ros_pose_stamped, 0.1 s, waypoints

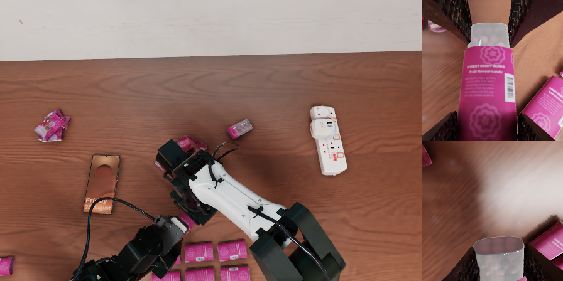R 254 -13 73, -9 8 -99, -69 -72 0, 35. L 197 40 72, 50 -47 -73, -70 -72 -2, 42. Camera 53 -43 920, 42 -2 -91, -3 -100 0
right_pose: {position: {x: 0.2536, y: -0.0132, z: 0.0725}, orientation: {x: -0.926, y: 0.373, z: 0.054, w: 0.020}}
right_gripper: {position: 0.0345}
left_pose: {position: {x: 0.1972, y: 0.0401, z: 0.0716}, orientation: {x: 0.860, y: -0.352, z: 0.345, w: 0.131}}
left_gripper: {position: 0.0418}

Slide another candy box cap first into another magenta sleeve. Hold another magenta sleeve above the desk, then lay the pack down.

right_pose: {position: {x: 0.2654, y: -0.0222, z: 0.0708}, orientation: {x: -0.924, y: 0.376, z: 0.061, w: 0.015}}
right_gripper: {position: 0.0577}
left_pose: {position: {x: 0.1971, y: 0.0402, z: 0.0715}, orientation: {x: 0.859, y: -0.353, z: 0.345, w: 0.134}}
left_gripper: {position: 0.0364}
